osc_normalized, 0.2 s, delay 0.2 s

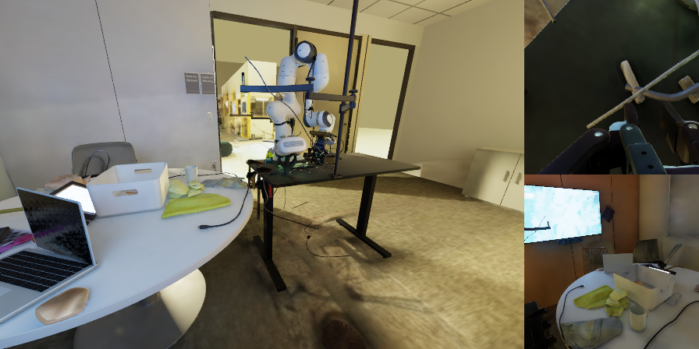R -153 164 162, 50 33 -80, 61 -79 5, 25. Camera 519 1218 445, -28 -91 -30, -96 29 0

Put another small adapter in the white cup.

[0.026, 0.025, -0.025, -0.005, -0.023, -0.001, 0.22]
